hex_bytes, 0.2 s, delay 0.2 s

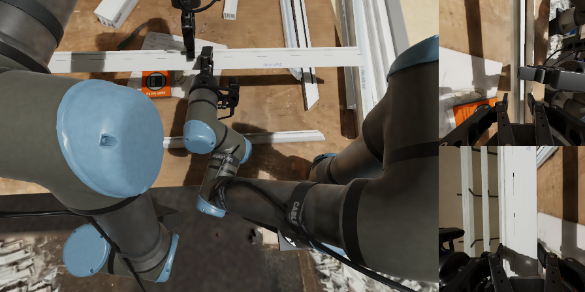R -13 514 434, 8 29 95, 2 96 -29, 64. L -68 493 442, 3 90 -43, 6 -43 -90, 42. Camera 728, 3 96 29, 100 -3 0

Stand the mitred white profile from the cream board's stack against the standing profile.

800800800800800800B8A7FE7FF81A800800800862
